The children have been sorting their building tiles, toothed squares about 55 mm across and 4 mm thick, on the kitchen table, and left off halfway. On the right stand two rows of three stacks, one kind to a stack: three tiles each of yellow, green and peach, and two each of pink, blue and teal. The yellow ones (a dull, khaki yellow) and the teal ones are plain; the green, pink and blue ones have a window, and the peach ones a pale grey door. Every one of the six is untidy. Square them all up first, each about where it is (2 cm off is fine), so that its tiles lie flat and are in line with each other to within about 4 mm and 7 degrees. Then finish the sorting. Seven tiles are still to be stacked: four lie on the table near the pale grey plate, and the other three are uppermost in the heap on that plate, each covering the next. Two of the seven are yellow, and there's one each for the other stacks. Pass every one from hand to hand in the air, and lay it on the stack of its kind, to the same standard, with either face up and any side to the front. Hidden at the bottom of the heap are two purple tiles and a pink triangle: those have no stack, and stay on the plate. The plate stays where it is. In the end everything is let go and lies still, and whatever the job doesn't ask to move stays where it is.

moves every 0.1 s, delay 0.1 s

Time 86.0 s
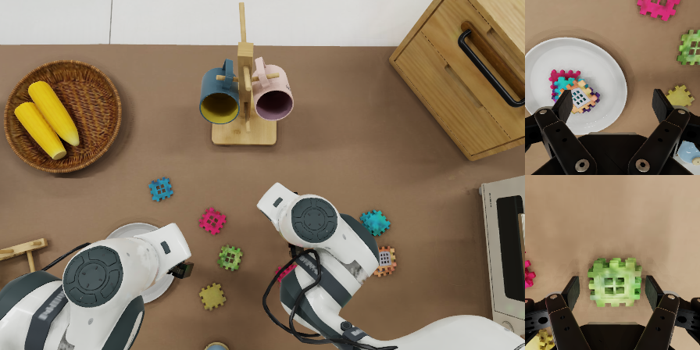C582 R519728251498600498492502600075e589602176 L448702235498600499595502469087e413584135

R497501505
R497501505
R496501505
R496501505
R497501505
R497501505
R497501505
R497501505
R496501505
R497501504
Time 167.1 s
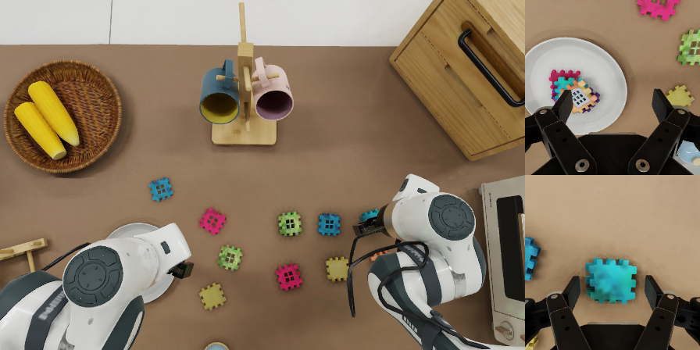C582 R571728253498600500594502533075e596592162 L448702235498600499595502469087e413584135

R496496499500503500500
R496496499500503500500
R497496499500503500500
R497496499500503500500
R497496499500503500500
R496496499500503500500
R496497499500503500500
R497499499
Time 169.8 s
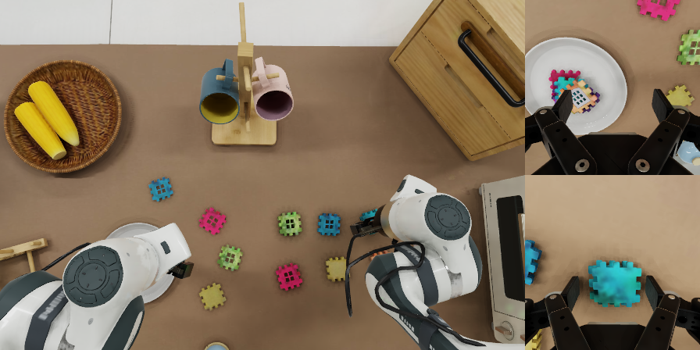C582 R570730253498600500595502531076e596593162 L448702235498600499595502469087e413584135

R501498500
R501498500
R500498500
R500498500
R500498500
R500498499
R500498499
R500498499
R501498499
R501498499
R501498499
R501498499
R501498499
R501498499
R501498499
R501498499
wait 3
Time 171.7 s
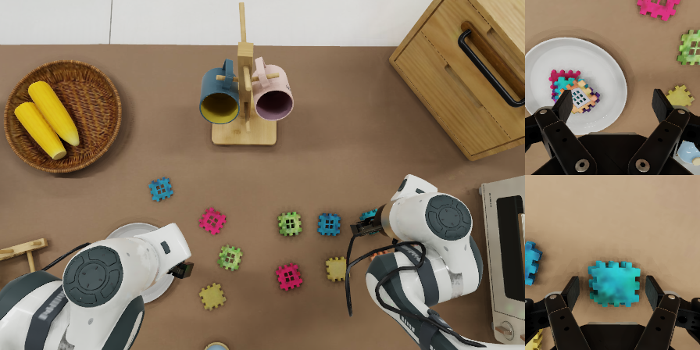C582 R570729254498600500595502531076e596593162 L448702235498600499595502469087e413584135

hold
R500501498
R500501498
R500501498
R500501498
R500501498
R500501498
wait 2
R500500499500500500466
R500499500500500500466
R500499500500500500468
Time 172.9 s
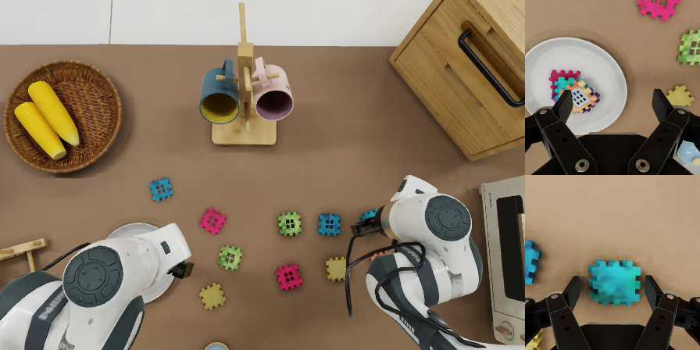C582 R570729253498600500595502531066e596593162 L448702235498600499595502469087e413584135

R500499500500500500485
R500502498499500500491
R500502499499500500491
R500501500499500500491
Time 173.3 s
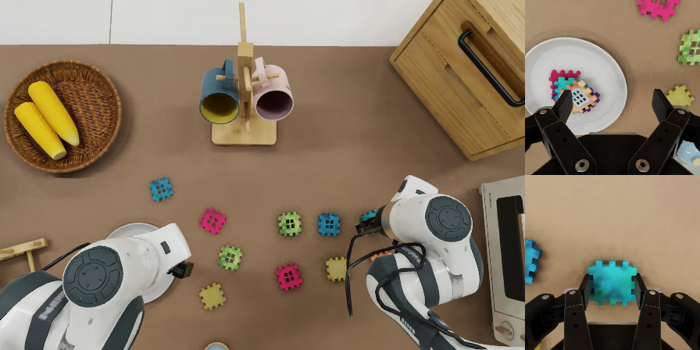C582 R570729253498600500595502531051e596592162 L448702235498600499595502469087e413584135

hold
hold
hold
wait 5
R499501502500500500525
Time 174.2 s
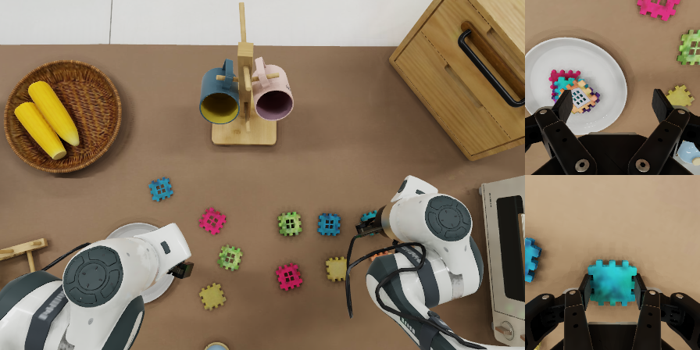C582 R570729253498600500595502531051e596592162 L448702235498600499595502469087e413584135

R499501502500500500525
R499501502500500500525
R499501503501500501513
R499500503
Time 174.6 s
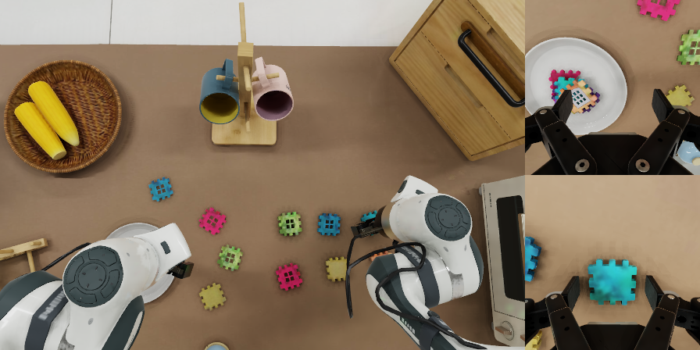C582 R570729252498600499595502531075e596592162 L448702235498600499595502469087e413584135

R499500503
R499500503
R499500503
R499500503
R499500503
R499500503
R499497503501500501512
R499494502501500501512
R499494502501478500511
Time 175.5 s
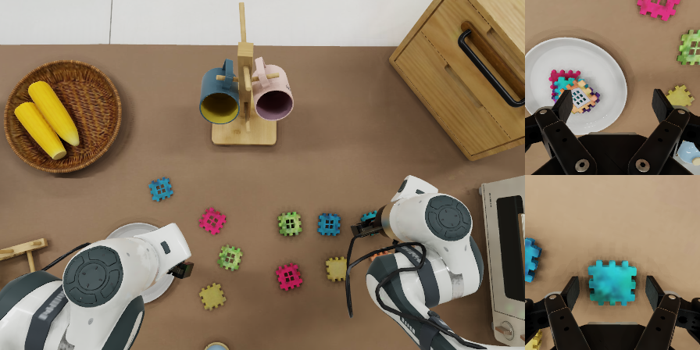C582 R570729253498600500595502531082e596592162 L448702235498600499595502469087e413584135

R499495500501455500500
R500496499501437500500
R500497498501429500500
R501497499501426500500
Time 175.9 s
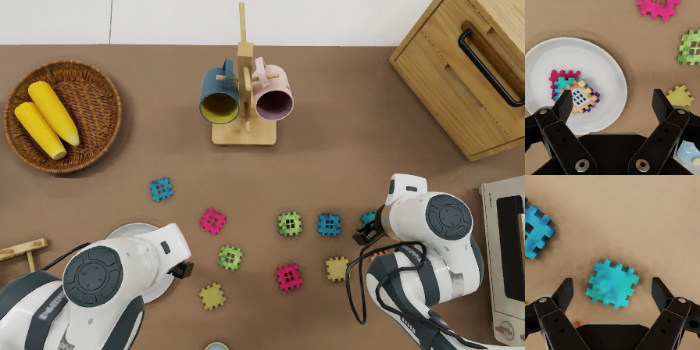C582 R570728254498600500574501567087e596592162 L448702235498600499595502469087e413584135

R501498499502424500500
R501498499502423500500
R501499499502422500500
R501502499501445499500
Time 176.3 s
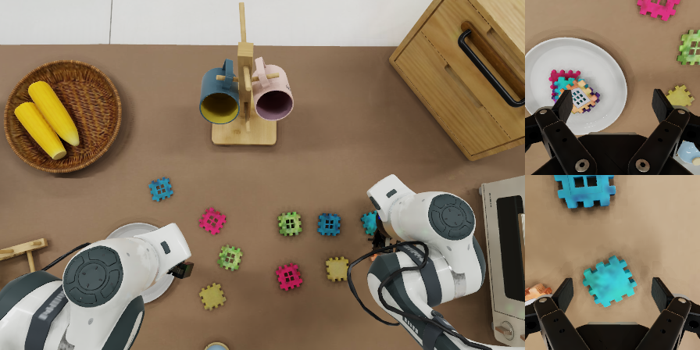C582 R570727254497600500508500600087e597592162 L448702235498600499595502469087e413584135

R501505499500467499500
R500507498500483499500
R500507498500490500500
R500506499500494500500
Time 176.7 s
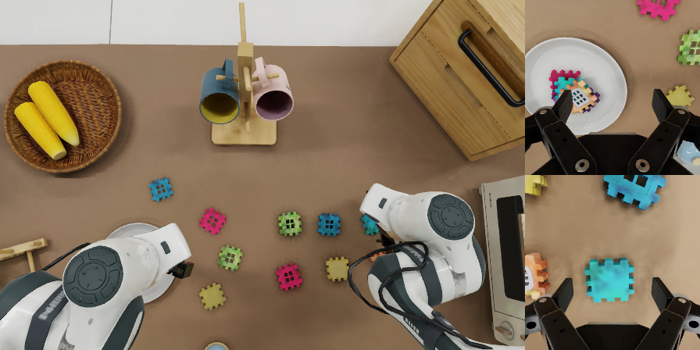C582 R570728253498600500474500597087e598593162 L448702235498600499595502469087e413584135

R500504500500496500500
R500503501501496500500
R499502501501496500500
R499501501501497500500
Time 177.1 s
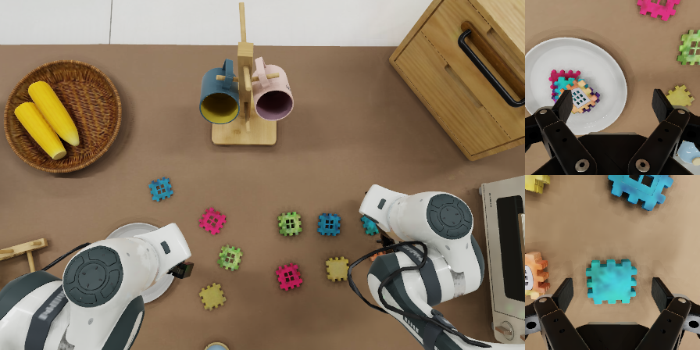C582 R570729253498600499472500596087e598593163 L448702235498600499595502469087e413584135

R499501501501497500500
R499501501501497500500
R499501501501497500500
R499501501501497500500
R499501501501497500500
hold
R500502500
R501502500
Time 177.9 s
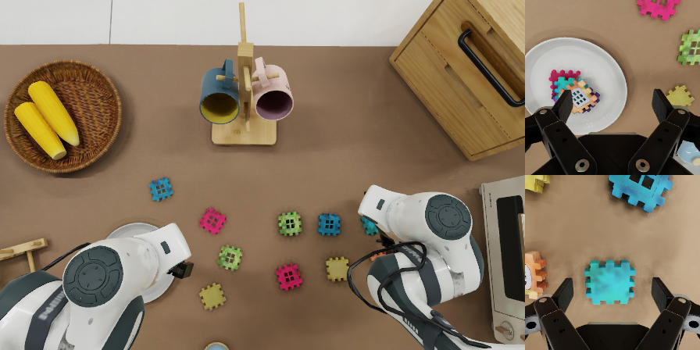C582 R570729253498600500470499596087e598593163 L448702235498600499595502469087e413584135

hold
hold
R500501499500500500460
R500500499500500500460
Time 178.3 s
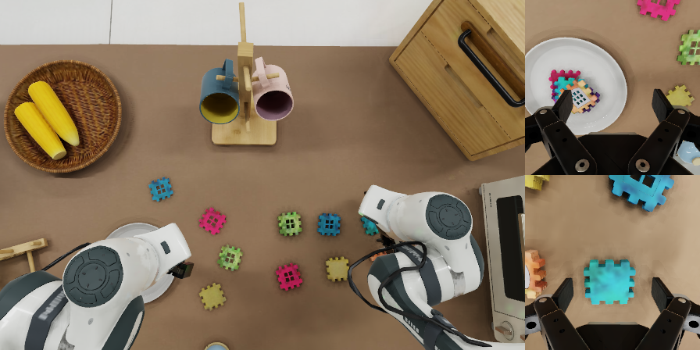C582 R570729253498600500470499595086e599593163 L448702235498600499595502469087e413584135

R500500499500500500460
R500500499500500500474
R500500499500500500487
R500500499500500500487
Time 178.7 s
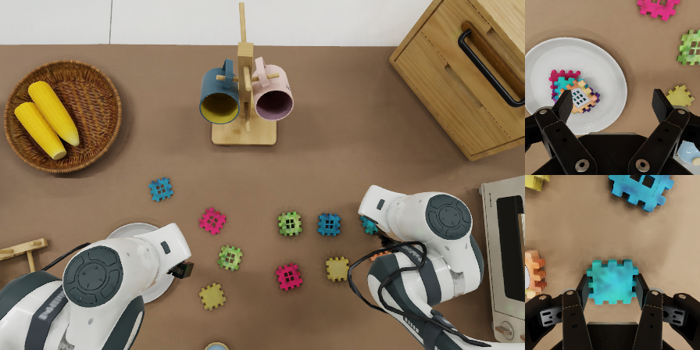C582 R570729253498600500470499595054e599593163 L448702235498600499595502469087e413584135

R500500499500500500487
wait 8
R500500499500500500521
R500500499500500500522
R500500499500500500522
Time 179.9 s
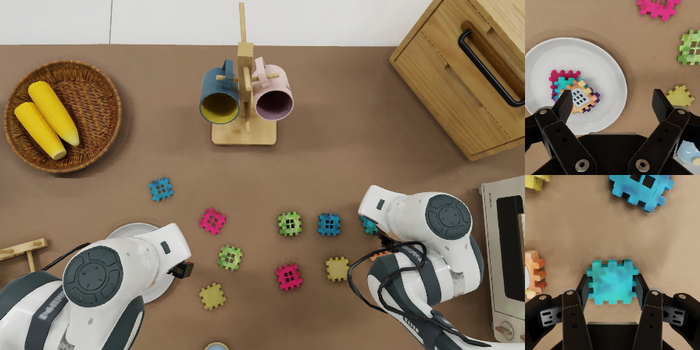C582 R570729253498600500470499595060e599593163 L448702235498600499595502469087e413584135

R500500500500500500511
hold
hold
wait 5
R502486501500500500511 L512499499
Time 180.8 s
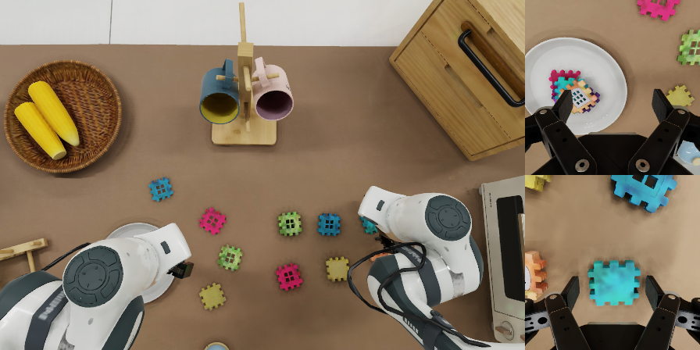C582 R570730253498600500470499595076e599593163 L448702235498600499595502469087e413584135

R503473501500500500511 L524497498
R507461500500500500510 L536504497
R510453498 L543512497
R512450496 L546520498
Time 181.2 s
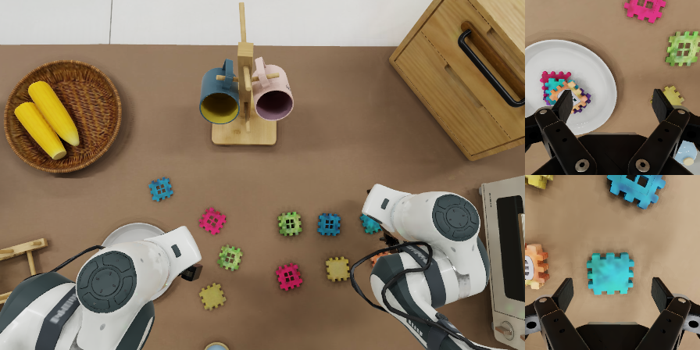C582 R571724254498600502469498595087e598592160 L454702234498600500595502469087e414584135

R509461495 L535520502
R510463494 L533525505
R512463494497501501500 L533528507
R515460495497501501500 L538532506
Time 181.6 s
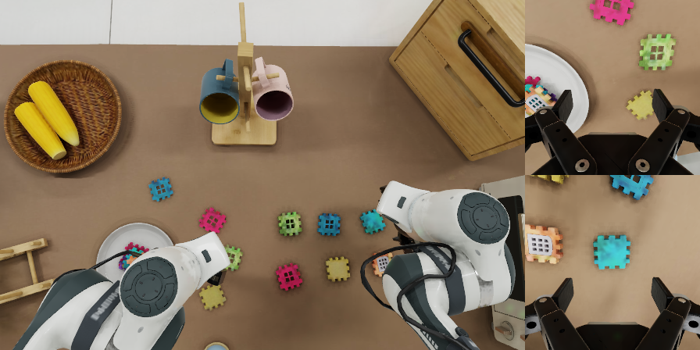C582 R575712255499600502469497595087e597589151 L465706232498600499595502469087e417585139

R513467496497501501500 L532527506
R515465496 L530528506
R518463495 L527528506
R520461496 L526528506
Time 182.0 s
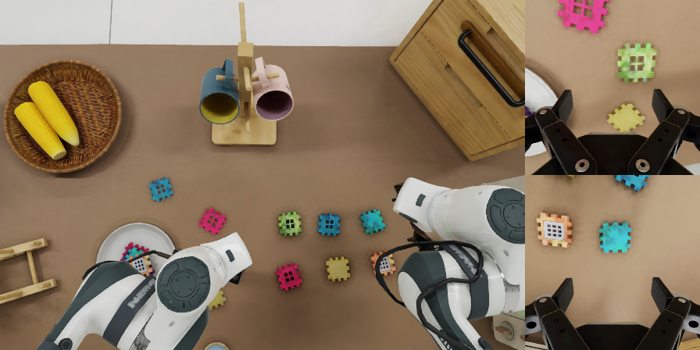C582 R579703254499600502469498595087e596587146 L473713231498600499595502469087e419587146

R515468496 L520522506
R513471496 L517520506
R511476496 L513518506
R511478496498500502500 L511517506
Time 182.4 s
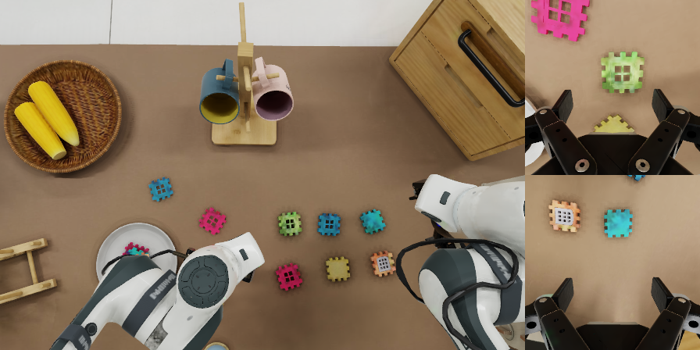C582 R585694255499600502469498595087e595586141 L478719231497600499595502469087e422588151

R510480497498500502500 L511516505
R508482496498500502500 L510514505
R506484496497501502500 L508513505
R505486496497501503500 L507511505
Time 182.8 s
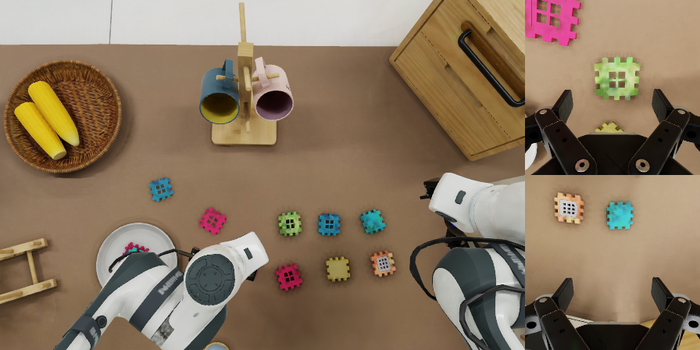C582 R588690255500600502469498595087e595586139 L480722231497600499595502469087e423590154

R504487497498501503500 L506511505
R505487497498500503500 L506510504
R505487497498500502500 L506510504
R503489496498501502500 L505509504
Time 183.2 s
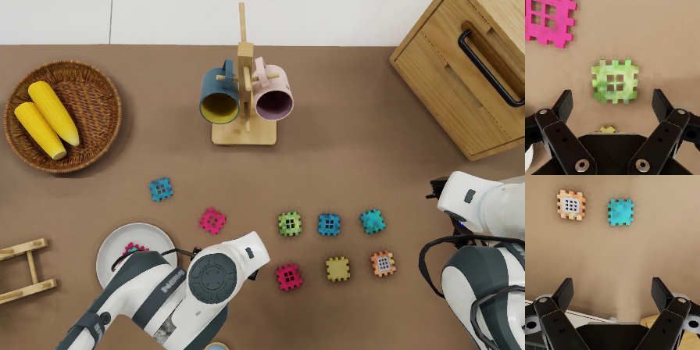C582 R590687255499600502469498595087e595586139 L481723231497600499595502469087e423590155

R501491496498501502500 L505508504
R499493496497501502500 L504507505
R499494496497501502500 L504506505
R499495497497501502500 L504506505
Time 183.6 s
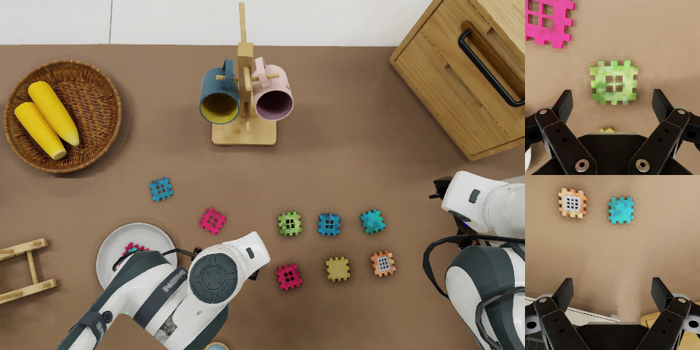C582 R591686255500600502469498595087e595586138 L481724231497600498595502469087e423590156

R499495497498501502500 L504506504
R499495497498501502500 L504506504
R499495497498501502500 L504506503
R499495497498501502500 L503505503
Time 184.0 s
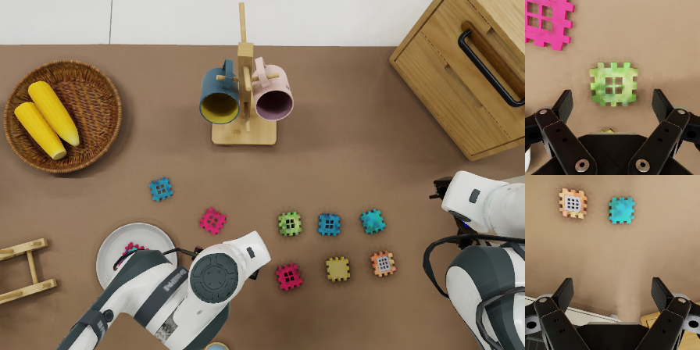C582 R591686254500600502469498595087e595586138 L481724232497600499595502469087e423591156

R499495497498501502500 L503504503
R499495497498501502500 L502503502
R499496498 L502502502
R499497499 L502502502
